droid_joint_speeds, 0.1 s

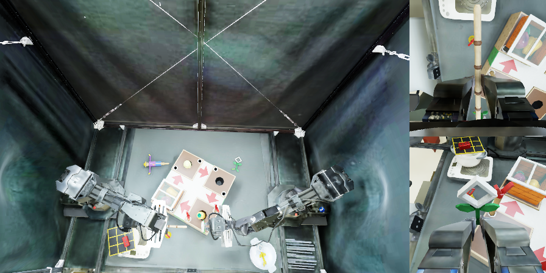R joints 27 -12 31 -45 30 55, -133 -54 216, -1 78 -62, 100 6 5, 4. L joints -22 6 -21 0 105 158, -144 111 299, 1 0 -100, 100 -1 1, 6. Camera -220 -21 1244, 43 -1 -90, 3 -100 3

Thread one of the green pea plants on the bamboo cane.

[-0.07, 0.23, -0.20, -0.44, -0.08, 0.48, 1.00, -0.01, 0.00, 0.10, 0.00, -0.08, -0.02, 1.00]
